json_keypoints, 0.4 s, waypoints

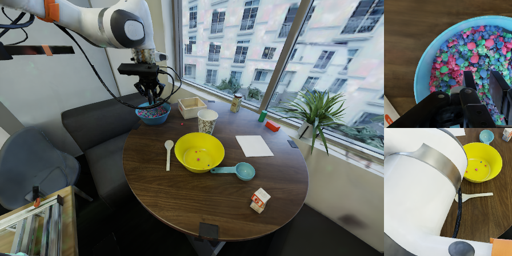R 555 266 122, 2 -2 -100, -73 69 -2, 21. Camera 364 -279 397, 49 62 -61, 80 -60 4
{"arm": {"points": [553.2, 267.8, 241.7, 569.9, 252.0, 122.2, 540.4, 280.0, 121.3]}}

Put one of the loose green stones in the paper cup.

{"arm": {"points": [517.9, 296.4, 235.3, 524.6, 276.6, 115.5, 512.7, 314.8, 115.2]}}
